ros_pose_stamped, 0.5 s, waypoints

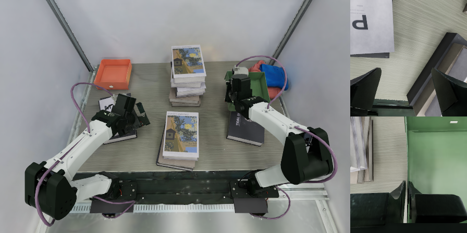R 417 -234 153, 84 -6 -54, -8 -100 -1, 2. L 266 206 123, 53 -3 -85, 33 -91 24, 93. Camera -112 24 853, 50 1 -87, -1 -100 -2
right_pose: {position: {x: 0.4169, y: -0.2338, z: 0.1534}, orientation: {x: 0.878, y: -0.035, z: 0.477, w: 0.016}}
right_gripper: {position: 0.0019}
left_pose: {position: {x: 0.2665, y: 0.2058, z: 0.1226}, orientation: {x: 0.941, y: 0.194, z: 0.268, w: 0.073}}
left_gripper: {position: 0.0930}

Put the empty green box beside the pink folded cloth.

right_pose: {position: {x: 0.5826, y: -0.2132, z: 0.1587}, orientation: {x: 0.867, y: 0.004, z: 0.497, w: 0.003}}
right_gripper: {position: 0.0000}
